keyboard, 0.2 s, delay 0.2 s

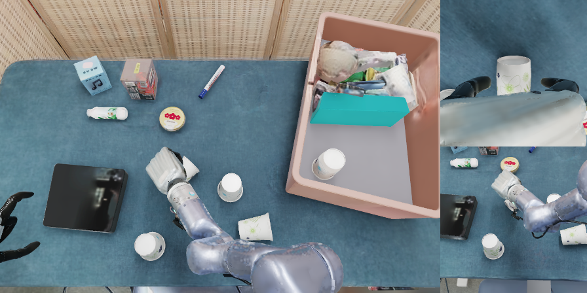R -118 786 217, 9 99 9, -72 0 69, 66, tips -1 88 128, -10 142 143, -21 77 98, -34 85 78, -49 82 69. L -381 637 80, 41 79 46, -1 -50 87, 96, tips -11 70 140, -2 153 141, 12 80 93, 28 85 80, 45 83 72. Camera 855, 1 93 36, 100 -1 0

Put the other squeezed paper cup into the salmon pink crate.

R> d1 f9 z8
